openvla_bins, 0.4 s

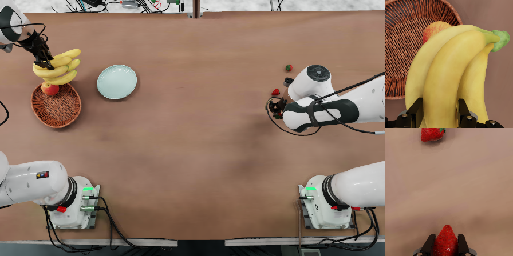R 388 -58 1039, 1 32 95, 95 29 -10, 28. L -620 -283 1006, 0 38 92, -21 -90 37, 43. Camera 1024, -1 -35 -94

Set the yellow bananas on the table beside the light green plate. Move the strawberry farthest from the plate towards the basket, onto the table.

81 128 129 127 124 120 1 133 106 136 125 131 140 9
